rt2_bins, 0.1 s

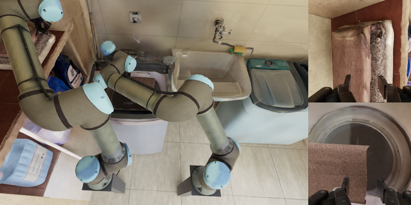R 572 221 174, 12 -10 -99, 1 100 -10, 51. L 545 603 553, 1 60 -80, -3 -80 -60, 50. Camera -138 5 1059, 53 0 -85, 4 -100 2

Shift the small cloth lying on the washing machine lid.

0 128 128 130 129 128 128 110 128 128 128 128 128 128 109
